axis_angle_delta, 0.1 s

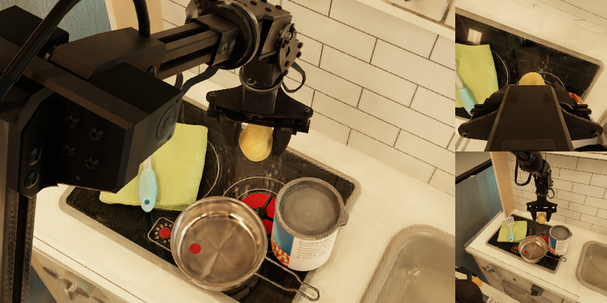R 348 4 81, -1 0 -100, 36 -93 0, 35. Camera 21 -169 651, 44 28 -85, 54 -84 0

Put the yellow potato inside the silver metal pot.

position: -4.1 -0.7 1.1; rotation: 0.02 0.00 -1.00 7.9; gripper: 0.0
